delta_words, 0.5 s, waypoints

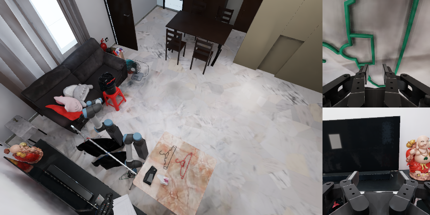R -1186 2132 1088, -48 6 -88, -88 5 48, 72. L -592 3082 484, -52 85 -9, 17 0 -99, 27. Camera 3115, 0 85 52, 100 0 0

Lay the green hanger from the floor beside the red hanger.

R tipaway 0 open 1 L down 16 away 5 tipaway 0
